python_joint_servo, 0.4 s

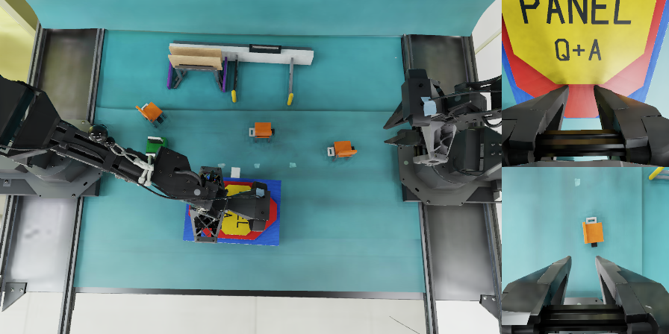R joints -10 -52 48 5 66 -10, 15 -270 226, 0 48 -88, 100 -1 0, 24. L joints -18 15 9 -1 69 -17, -125 93 100, 0 7 -100, -100 3 0, 25. Camera -205 1 869, 22 0 -97, 2 -100 0
right.servo_j([-0.172, -0.906, 0.836, 0.088, 1.145, -0.170])
right.gripper.move(0.024)
left.servo_j([-0.308, 0.263, 0.149, -0.017, 1.200, -0.288])
left.gripper.move(0.025)

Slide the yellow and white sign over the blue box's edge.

left.servo_j([-0.283, 0.370, -0.013, -0.013, 1.252, -0.263])
